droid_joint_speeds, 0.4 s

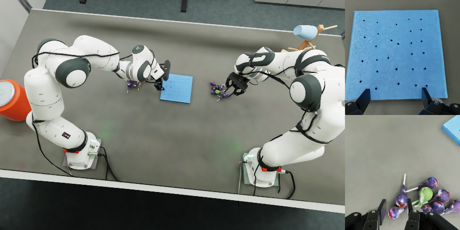R joints 13 14 1 -138 35 135 -152, 400 -330 57, -28 35 -89, 66 74 8, 38. L joints -24 27 -20 -125 -26 162 76, 429 88 47, -2 -36 -93, -100 4 1, 84. Camera -200 -5 1206, 34 2 -94, 9 -100 2

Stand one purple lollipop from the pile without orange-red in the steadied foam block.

[0.00, 0.00, 0.00, 0.00, 0.00, 0.00, 0.00, 0.57, 0.00, 0.01, 0.00, 0.00, 0.00, 0.00, 0.00, 0.05]
